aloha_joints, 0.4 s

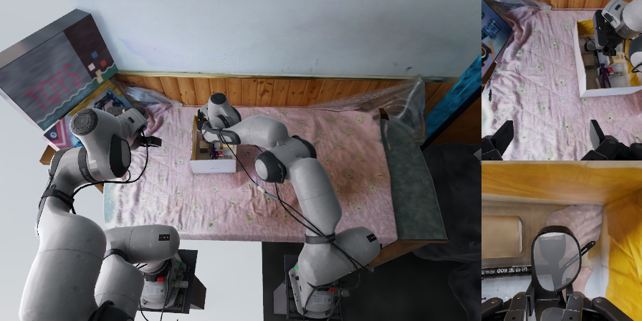R joints 26 62 13 -64 -15 138 -55, 687 162 50, 20 14 -97, 97 8 21, 36. L joints 7 -63 5 -162 -3 127 10, 351 356 398, 47 -3 -88, 0 -100 4, 89. Camera -194 -16 1157, 55 2 -84, 5 -100 1
[0.128, -1.092, 0.081, -2.834, -0.052, 2.216, 0.179, 1.00, 0.461, 1.078, 0.219, -1.110, -0.267, 2.406, -0.960, 0.40]

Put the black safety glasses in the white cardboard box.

[0.128, -1.092, 0.081, -2.834, -0.052, 2.216, 0.179, 1.00, 0.461, 1.086, 0.220, -1.100, -0.266, 2.405, -0.969, 0.58]
